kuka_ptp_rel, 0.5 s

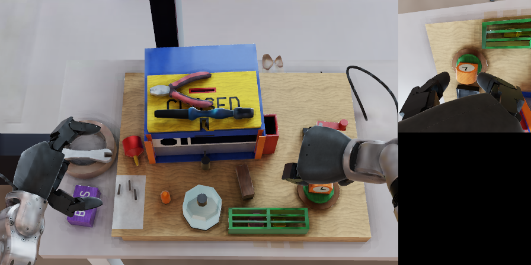R joints -68 -52 79 42 -53 -51 -23, 329 -177 81, 7 -22 -97, 4 98 -22, 44, tips -13 50 128, -14 102 126, -47 34 57. L joints -2 47 -1 -6 -2 4 -4, 313 181 148, 24 -88 -41, 92 7 38, 95, tips 36 23 118, 36 134 125, 51 33 44. Camera 3 2 892, 45 3 -89, 4 -100 -1

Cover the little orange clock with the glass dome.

R: PTP_REL {A1 -1.32, A2 -1.91, A3 -4.21, A4 -17.51, A5 13.17, A6 5.92, A7 18.25}
R: GRIP(50.1)
